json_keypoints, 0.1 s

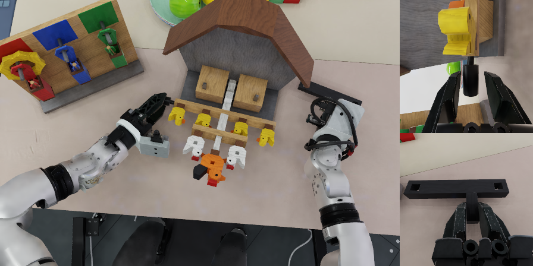R 398 -315 45, 81 -28 -51, -33 -94 0, 14. L 387 48 65, 79 -57 -24, -26 5 -96, 30. Camera 141 -49 820, 24 2 -97, 7 -100 0
{"right": {"points": [300.6, -281.2, 106.1, 403.9, -299.3, 45.4, 392.8, -331.3, 45.5]}, "left": {"points": [293.0, 116.2, 93.6, 380.8, 49.2, 40.3, 393.7, 46.5, 89.0]}}

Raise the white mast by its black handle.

{"right": {"points": [300.7, -281.3, 106.3, 401.7, -305.8, 45.5, 395.1, -324.7, 45.5]}, "left": {"points": [295.4, 116.5, 96.0, 387.8, 49.1, 58.4, 392.9, 48.3, 77.7]}}
